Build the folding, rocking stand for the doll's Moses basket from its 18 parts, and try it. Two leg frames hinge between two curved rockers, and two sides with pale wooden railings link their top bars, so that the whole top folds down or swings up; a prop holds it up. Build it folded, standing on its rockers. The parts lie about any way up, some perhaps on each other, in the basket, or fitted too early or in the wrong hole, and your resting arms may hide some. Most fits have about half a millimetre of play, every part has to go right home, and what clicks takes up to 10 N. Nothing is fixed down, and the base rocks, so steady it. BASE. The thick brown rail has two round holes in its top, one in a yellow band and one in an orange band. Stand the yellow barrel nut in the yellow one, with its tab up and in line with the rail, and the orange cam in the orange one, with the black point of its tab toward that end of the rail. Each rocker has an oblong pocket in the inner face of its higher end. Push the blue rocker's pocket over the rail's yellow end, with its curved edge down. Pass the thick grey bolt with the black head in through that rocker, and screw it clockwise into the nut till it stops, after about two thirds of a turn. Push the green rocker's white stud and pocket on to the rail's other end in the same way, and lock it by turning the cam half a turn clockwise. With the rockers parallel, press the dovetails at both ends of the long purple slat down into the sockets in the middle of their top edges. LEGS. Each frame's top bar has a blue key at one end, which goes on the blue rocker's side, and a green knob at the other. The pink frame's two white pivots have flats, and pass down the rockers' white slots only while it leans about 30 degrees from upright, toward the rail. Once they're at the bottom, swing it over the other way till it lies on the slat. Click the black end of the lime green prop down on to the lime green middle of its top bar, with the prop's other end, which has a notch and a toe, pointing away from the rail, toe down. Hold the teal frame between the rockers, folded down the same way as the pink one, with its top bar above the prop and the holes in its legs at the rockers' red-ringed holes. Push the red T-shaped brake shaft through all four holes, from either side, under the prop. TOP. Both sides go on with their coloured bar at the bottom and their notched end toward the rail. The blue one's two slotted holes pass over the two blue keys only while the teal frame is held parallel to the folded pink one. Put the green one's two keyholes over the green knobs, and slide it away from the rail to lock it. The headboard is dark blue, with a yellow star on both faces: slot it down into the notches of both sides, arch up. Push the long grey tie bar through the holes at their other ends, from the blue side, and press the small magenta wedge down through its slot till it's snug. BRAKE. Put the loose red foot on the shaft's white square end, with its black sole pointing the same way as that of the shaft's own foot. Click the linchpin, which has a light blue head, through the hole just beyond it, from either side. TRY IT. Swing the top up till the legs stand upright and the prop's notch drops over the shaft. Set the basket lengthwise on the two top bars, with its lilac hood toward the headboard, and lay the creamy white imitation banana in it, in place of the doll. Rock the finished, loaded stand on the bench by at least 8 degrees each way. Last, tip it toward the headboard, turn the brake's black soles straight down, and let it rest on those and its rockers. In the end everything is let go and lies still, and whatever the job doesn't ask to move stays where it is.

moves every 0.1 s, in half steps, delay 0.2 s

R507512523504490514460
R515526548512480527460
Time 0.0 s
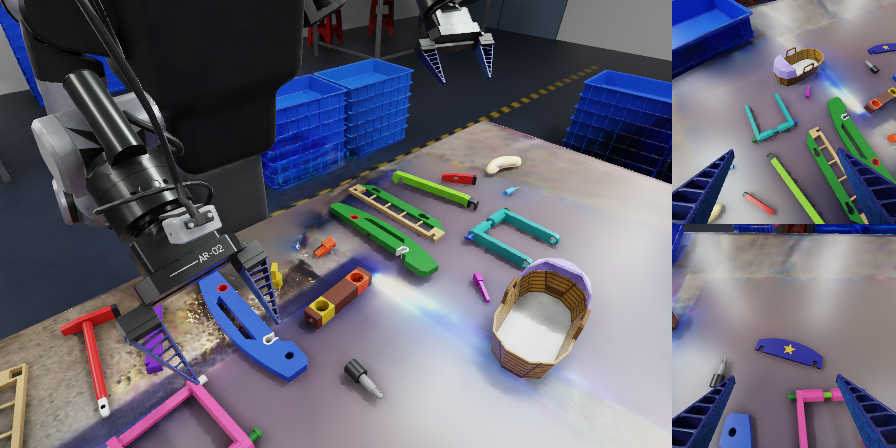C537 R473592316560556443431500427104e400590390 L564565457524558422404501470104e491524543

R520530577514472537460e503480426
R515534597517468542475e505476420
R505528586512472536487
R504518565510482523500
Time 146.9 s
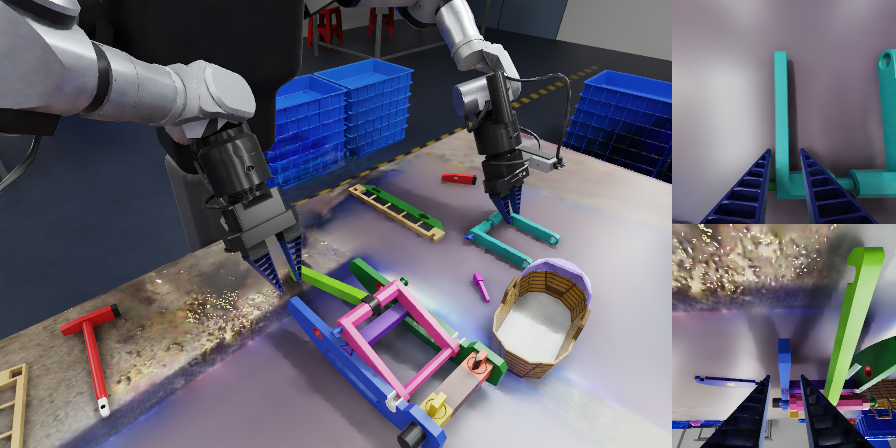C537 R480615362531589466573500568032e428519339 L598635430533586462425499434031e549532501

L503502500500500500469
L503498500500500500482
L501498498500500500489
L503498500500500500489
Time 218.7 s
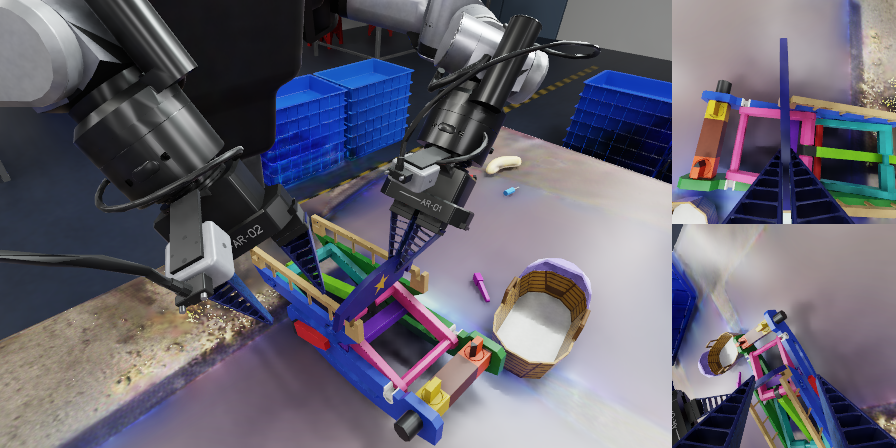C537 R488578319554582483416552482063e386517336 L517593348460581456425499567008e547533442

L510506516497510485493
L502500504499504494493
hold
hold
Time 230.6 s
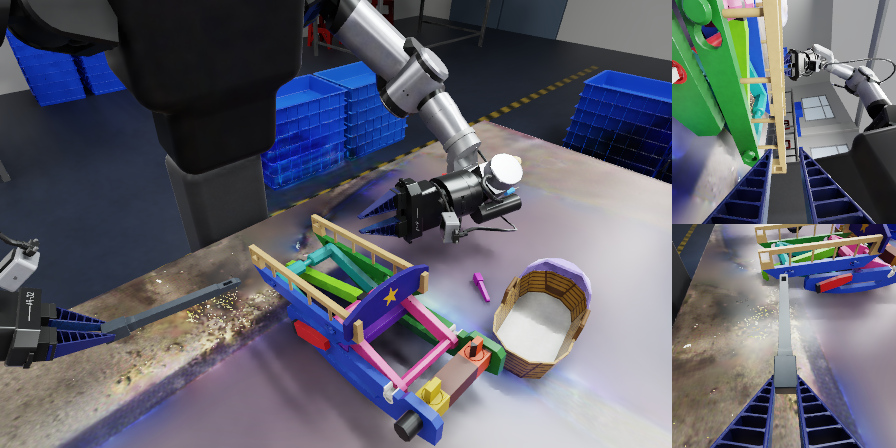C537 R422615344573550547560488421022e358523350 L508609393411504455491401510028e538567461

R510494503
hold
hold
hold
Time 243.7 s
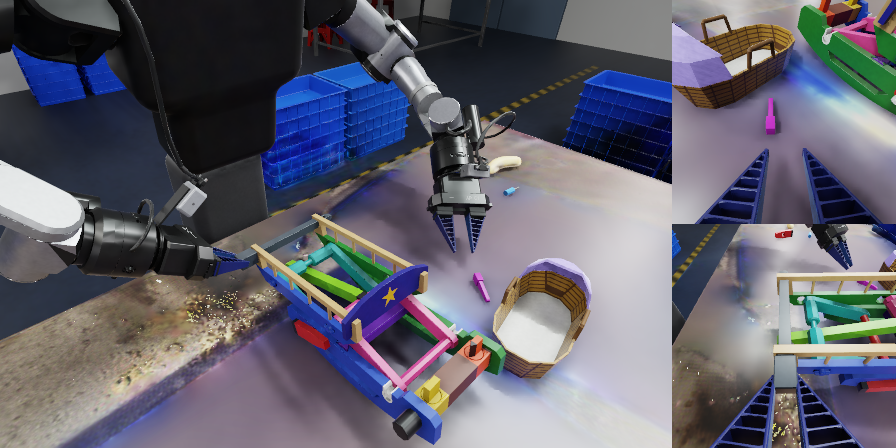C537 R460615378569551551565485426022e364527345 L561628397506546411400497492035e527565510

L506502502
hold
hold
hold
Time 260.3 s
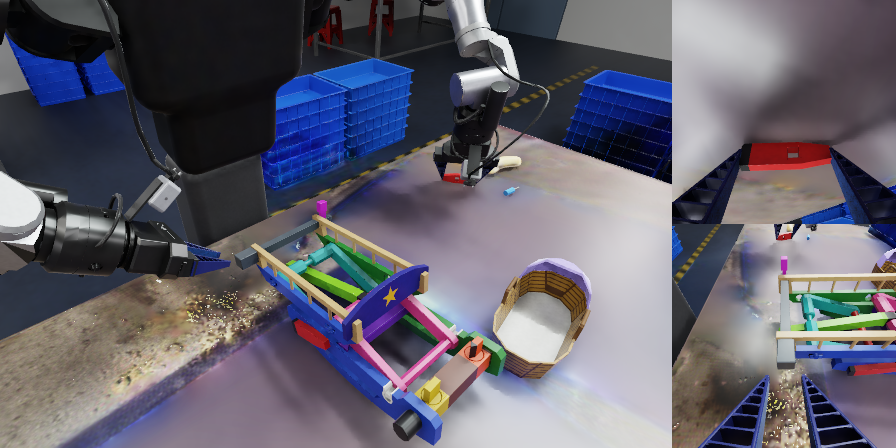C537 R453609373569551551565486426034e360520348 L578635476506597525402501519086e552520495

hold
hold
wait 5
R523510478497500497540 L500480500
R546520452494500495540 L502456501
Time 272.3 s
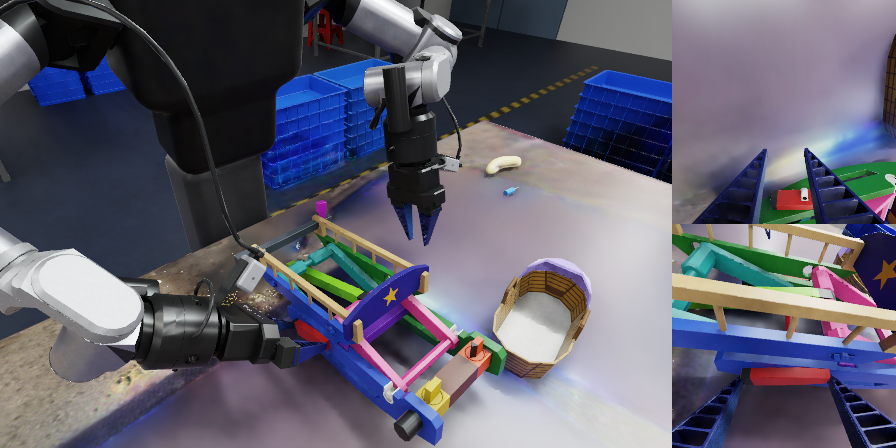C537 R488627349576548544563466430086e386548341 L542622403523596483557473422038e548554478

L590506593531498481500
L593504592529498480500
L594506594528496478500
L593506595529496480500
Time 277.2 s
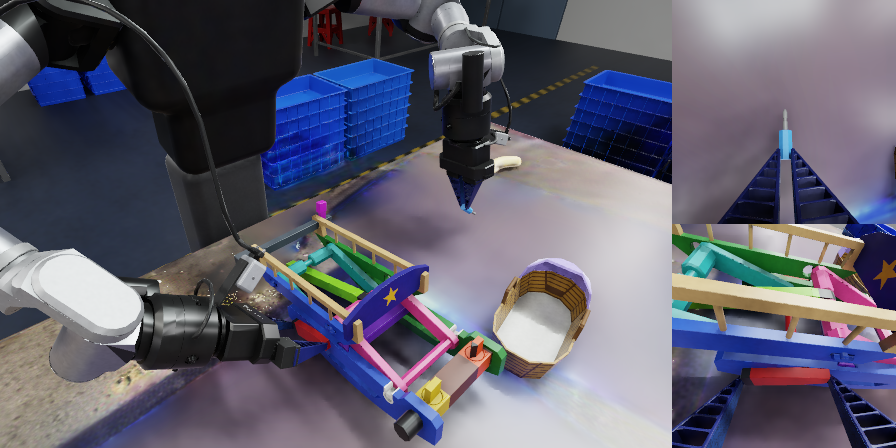C537 R488627349576548544563466430086e386548341 L562621422514598485554480418012e549539498

L408478411464504532490
L409478412465506531490
L411478413465506531490
L409476412465504531490
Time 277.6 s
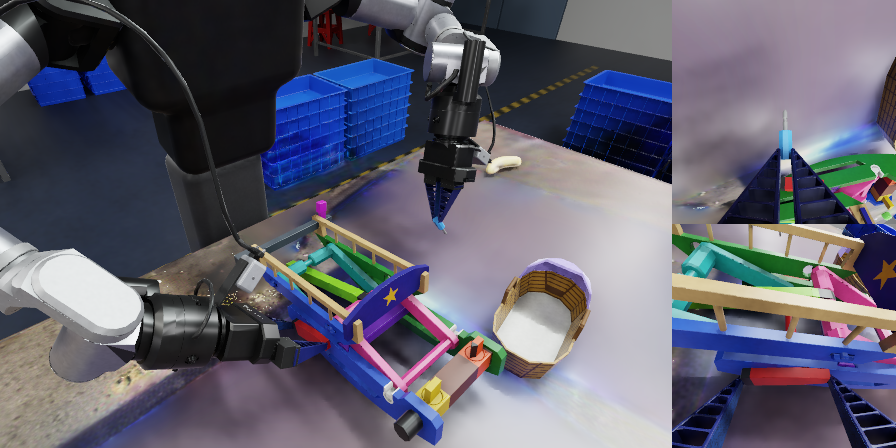C537 R488627349576548544563466430086e386548341 L545617407494593464555473421012e547545498

L412478414467504532490e469574481
L411478413465504534490e462582474
L433484431473502527490
L450488450481502518490
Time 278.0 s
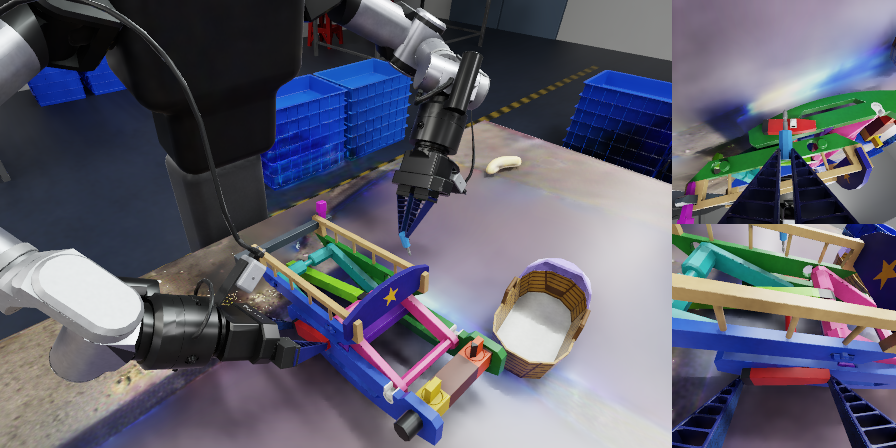C537 R488627349576548544563466430086e386548341 L526613389472577443559467426012e543557495

L476494473490500510490
L492498491
hold
hold
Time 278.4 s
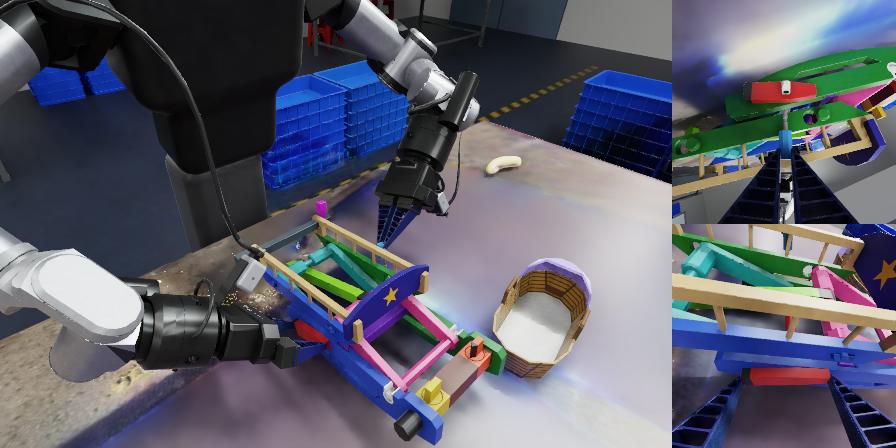C537 R488627349576548544563466430086e386548341 L517611380463566435562466430012e538565492

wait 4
L500502497
L501504496
L503506497501500498490
L503506497
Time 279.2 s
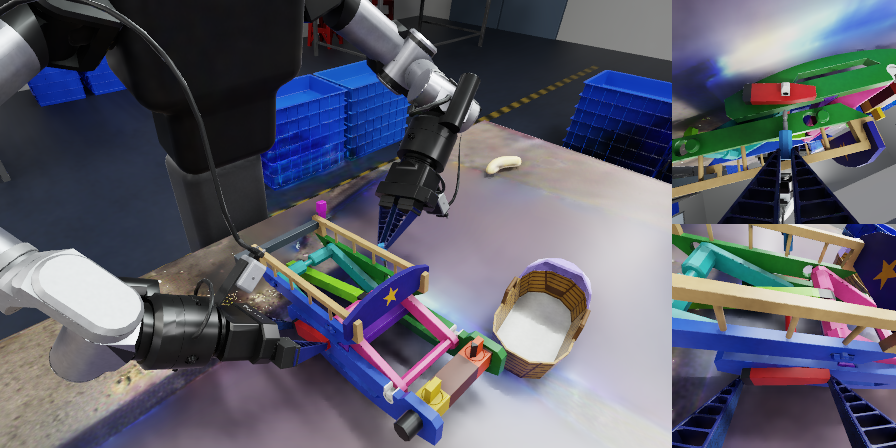C537 R488627349576548544563466430086e386548341 L517611380463566435563466430012e538565492

L503506497
L503508497501500498490
L503506497
L501506498
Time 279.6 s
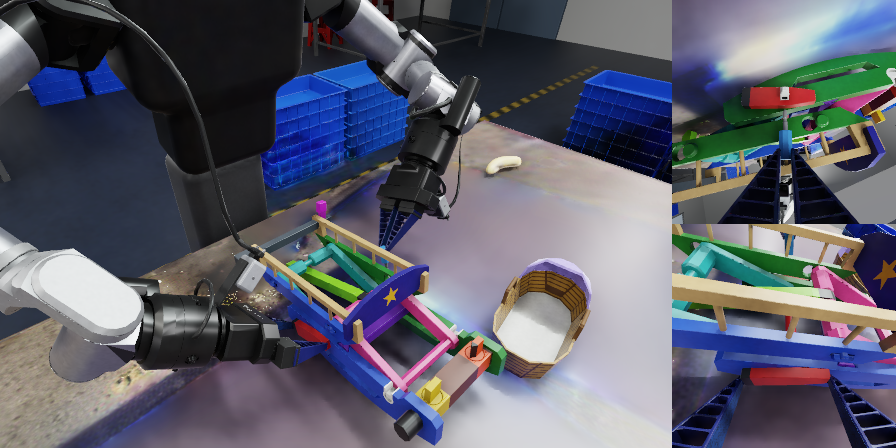C537 R488627349576548544563466430086e386548341 L518612379463566435563466430012e538565491

L501508498
L500506497
L501506498
L503506497
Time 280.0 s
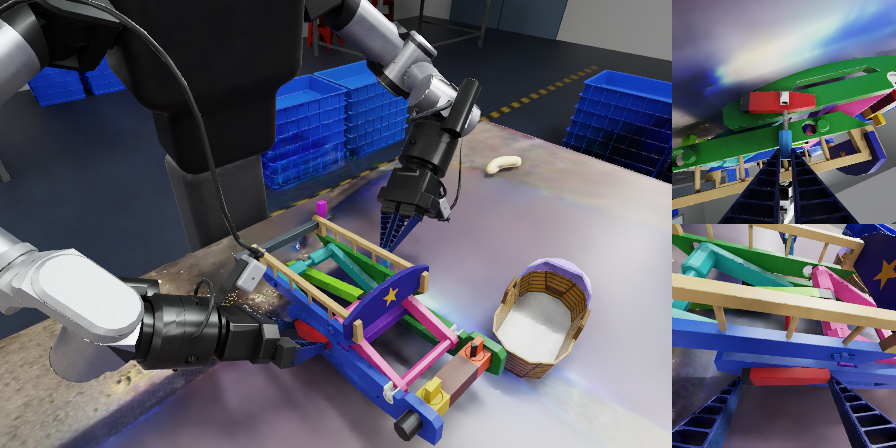C537 R488627349576548544563466430086e386548341 L518614379463567435563466430012e538566491

L501506498
hold
hold
L500504497
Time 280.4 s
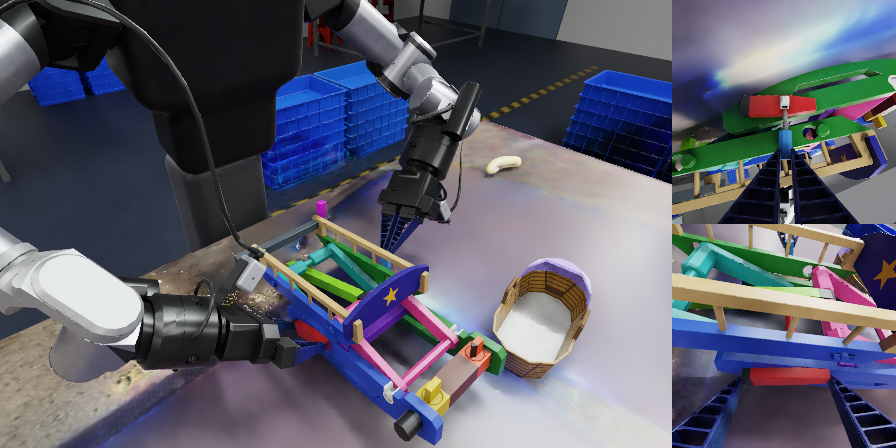C537 R488627349576548544563466430086e386548341 L519614379464567435563466430012e538566491

L500506497
L501506498
L501506498
L503506497
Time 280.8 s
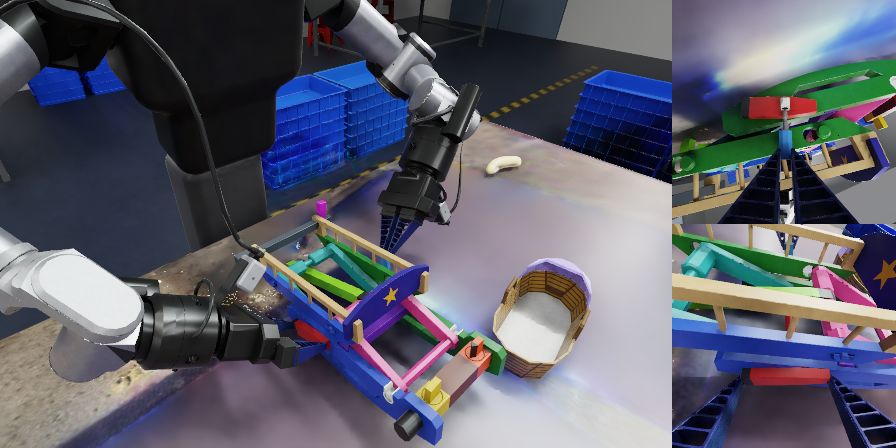C537 R488627349576548544563466430086e386548341 L519615379463567435563466430012e537567490

L501506498
L501506498
L501506498
L501508496
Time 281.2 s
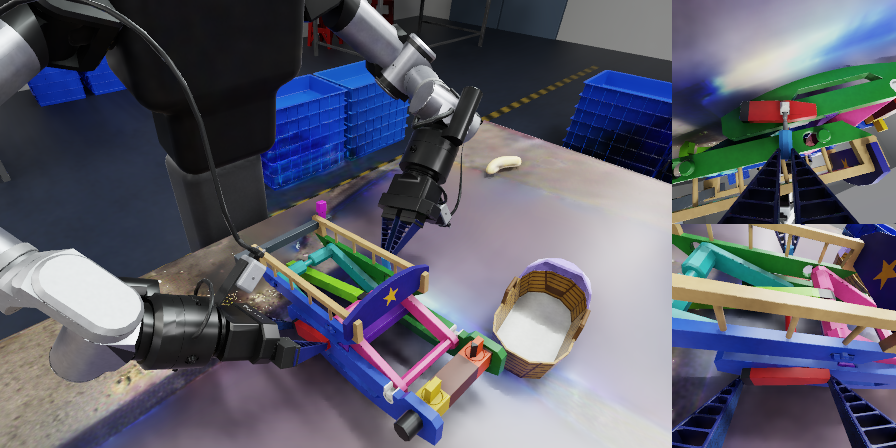C537 R488627349576548544563466430086e386548341 L519616378464567435562466430012e537567490

L500504497
L500504497
L501506498
L501506498
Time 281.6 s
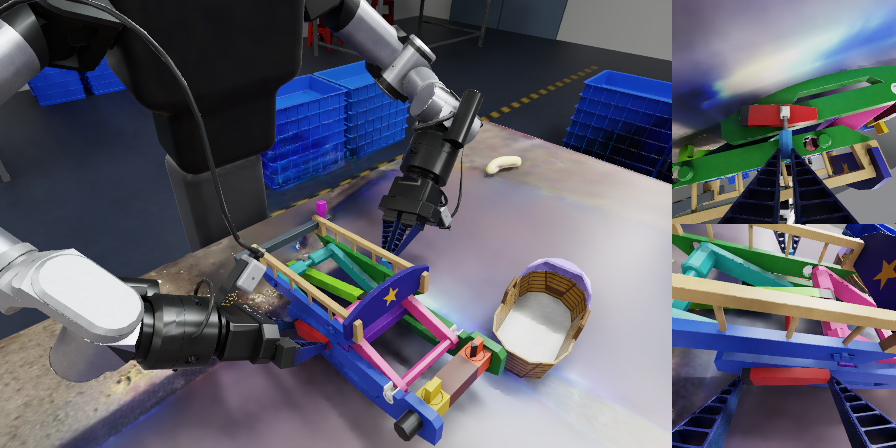C537 R488627349576548544563466430086e386548341 L519617378464567435563466430012e537567489

L500504497
L500504497
L500506497
L500506497
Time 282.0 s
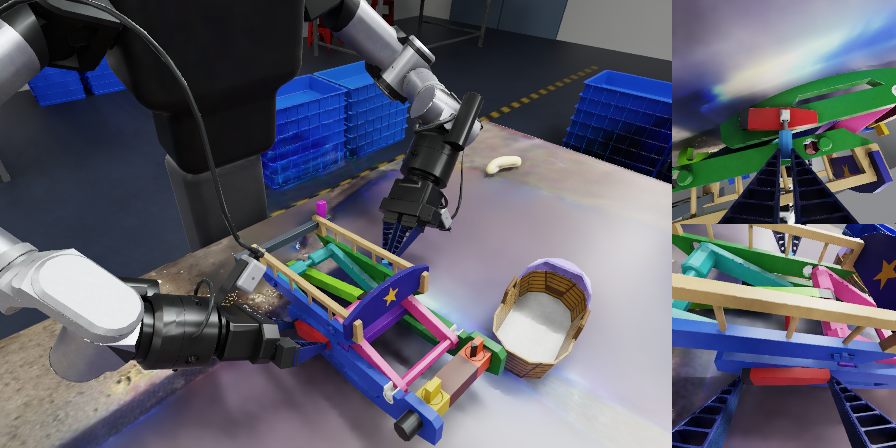C537 R488627349576548544563466430086e386548341 L520618378464567435563466430012e537568489

L500506497
L500506497
L500504497
L500500500
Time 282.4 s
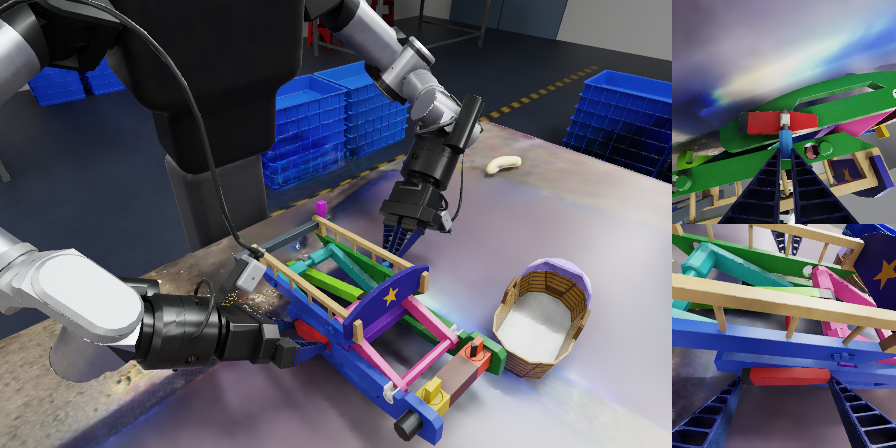C537 R488627349576548544563466430086e386548341 L520619377464567435563466430012e536568489

hold
hold
hold
R499500502500500500519 L500500500500500500516
R499500502500500500519 L500500500500500500516
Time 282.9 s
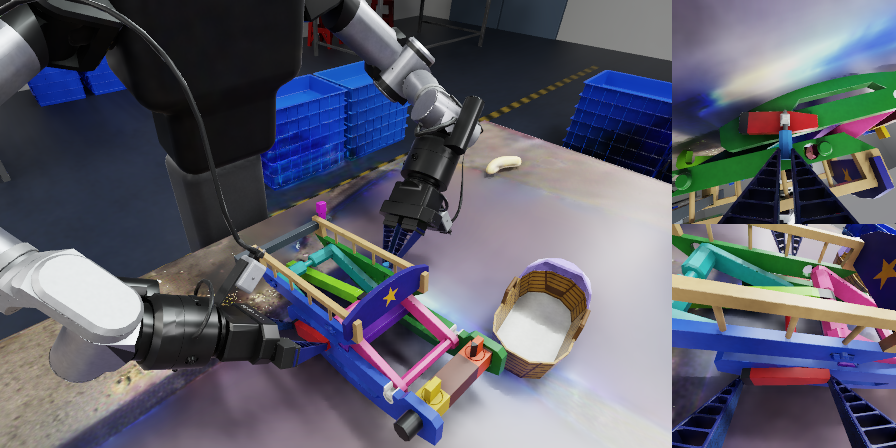C537 R488627349576548544563466430086e386548341 L520619377463567435563466430012e536568488

R500500500500500500516 L500500500500500500513
hold
hold
hold
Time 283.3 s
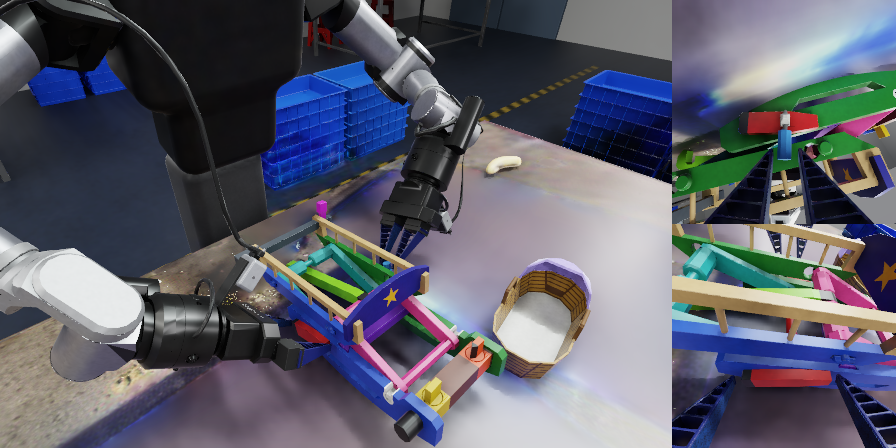C537 R488626349576548544563465430103e386548341 L520619377463567435563466430027e537568489

hold
R483490489 L507488513
R465478480 L516474525
R462474477 L517472529
R468476482 L514474527
R462478516508498499460 L532488505492492488500
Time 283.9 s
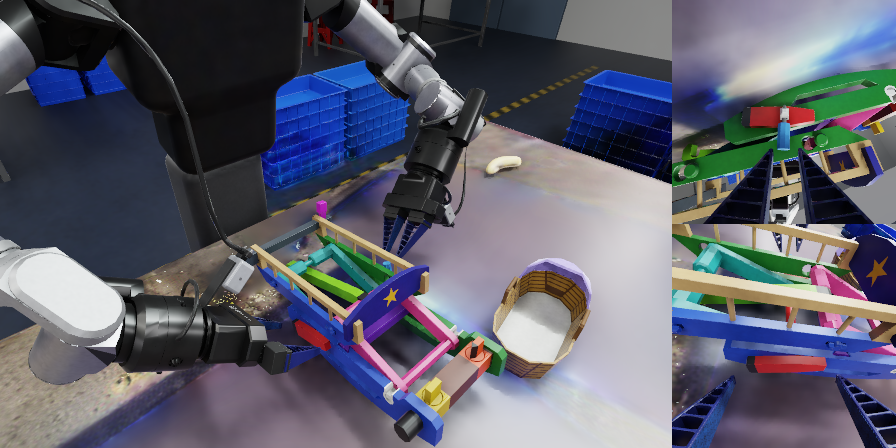C537 R483624346576548544563466430103e382545341 L522615381464566435563466430027e537566492

R452478544515498497460 L553500481484484475500
R434474575525496494460 L564518474476482466500
R422470584529494495472 L571524472468482457500
R417470590531494497484 L555524485468484454500
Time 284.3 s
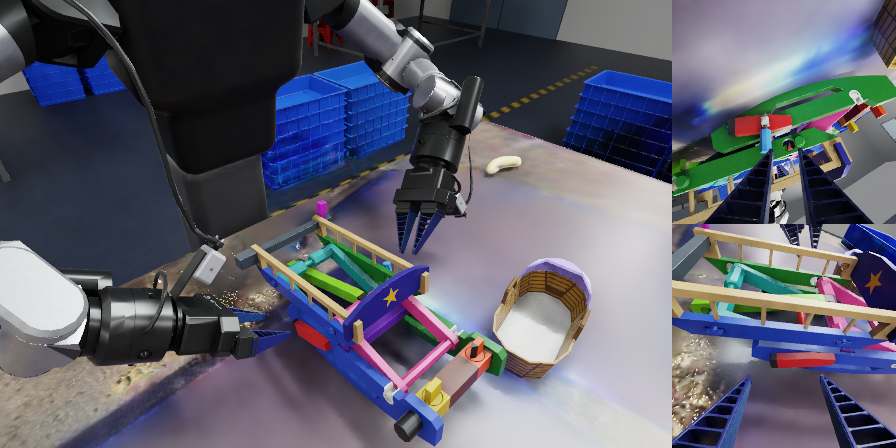C537 R473619353576542550563471428059e374542343 L532614378481563425561448440027e535566497

R419468589531494497494 L539516496468490454500
R434474573525496497500 L510502503465498454500
R453480552520498498500 L495498509467500455500e461512533
R479488527510498498500 L472492516469506462500e497486526
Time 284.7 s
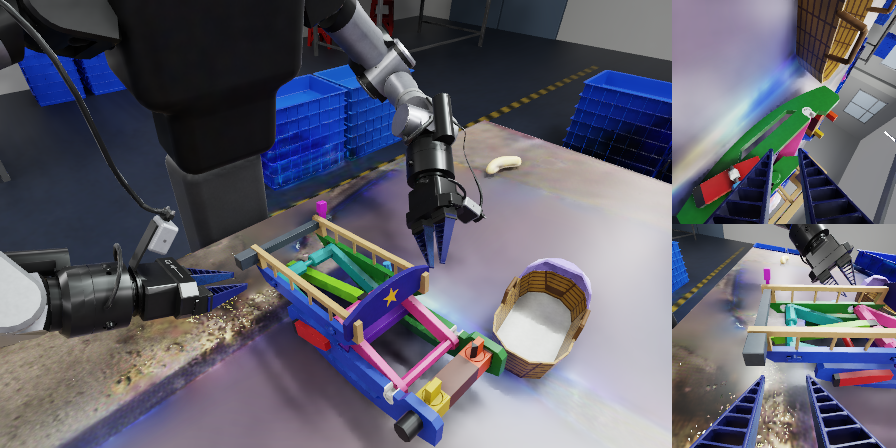C537 R458614368575530559565484426044e366539347 L541616375504546412543419460027e527571502

R494496508 L461488517472508467500
L437484524471514466500e540462501
L422480527468516469500e532474495
L403486540467520471500
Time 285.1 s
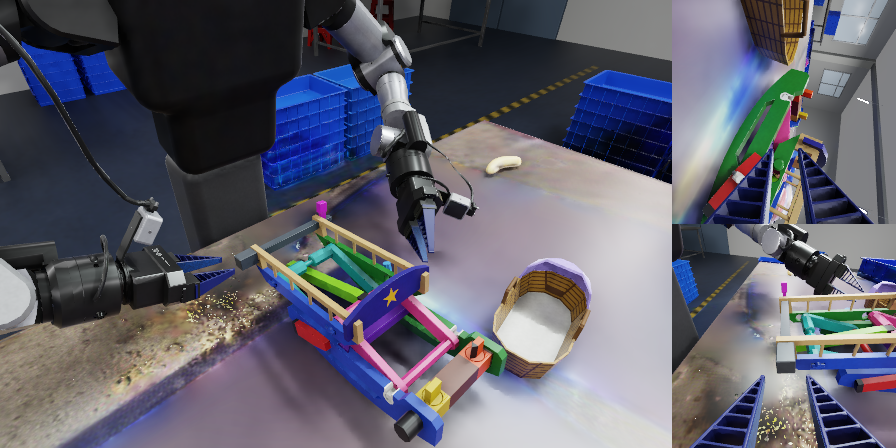C537 R454612373574526562566488426043e363539349 L535612378510521403516403481027e526569506

L385478544463524473500
L409496540474520482500
L438508530482514488500
L470508515491506495500
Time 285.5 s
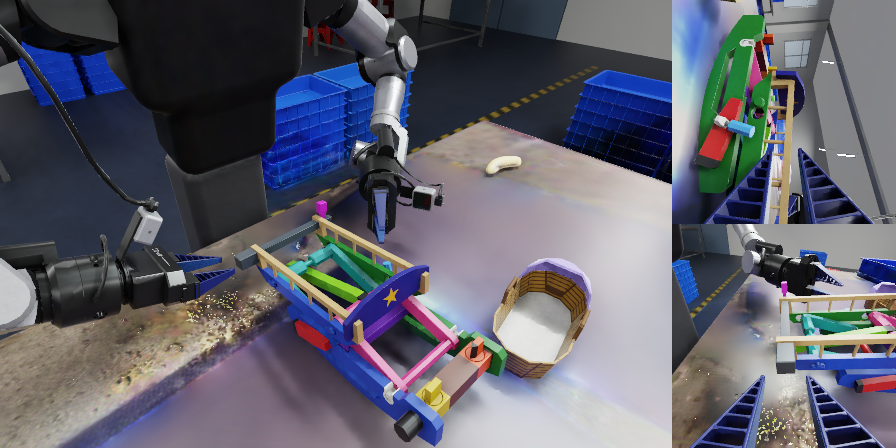C537 R454612373574526562566488426043e363539349 L516608386497495400495400505027e528568506

L490506502
hold
hold
R519506515 L500498474501498498500
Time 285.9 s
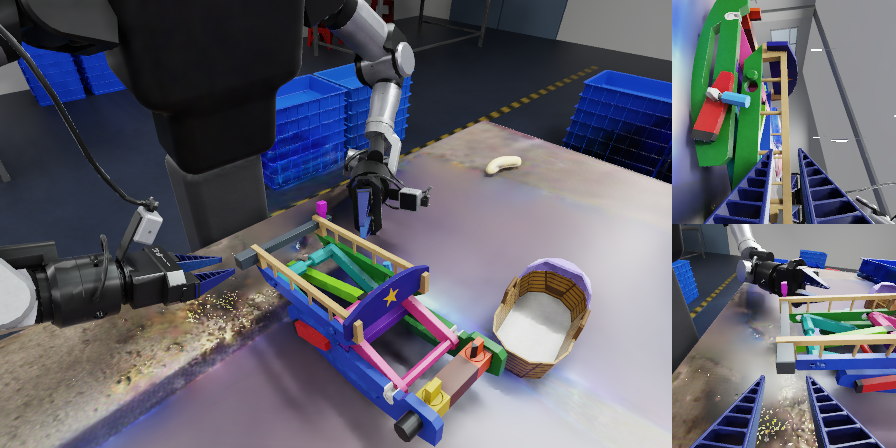C537 R454612373574526562566488426043e363539348 L510609389493489401491401511027e527570504

R537512530 L500494449
R540510537 L498486445
R532510531 L499490453
R519508521 L500496472
R510504513 L501498483
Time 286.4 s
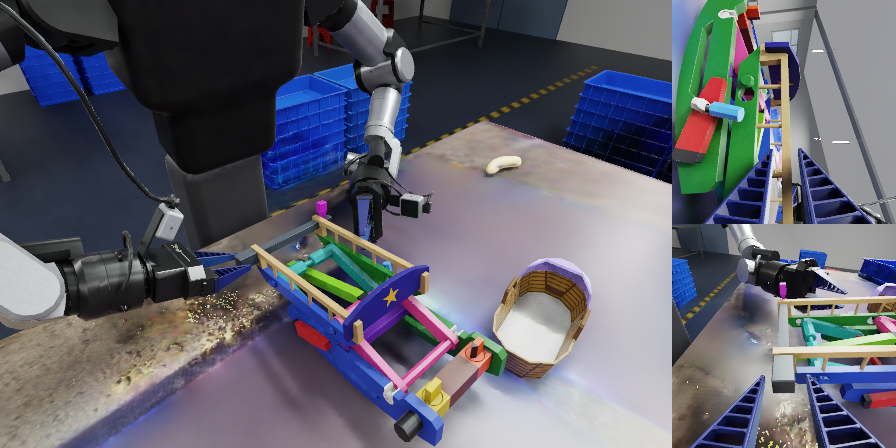C537 R461614378575526561566487426043e365542348 L509608379493490401491401511027e527573500

R503504505502500501460 L501500493501500498473
R502502504502500501460 L501500496501500498473
R499502504502500501471 L501498498500500500486
R499502502502500501480 L502500501500500500492
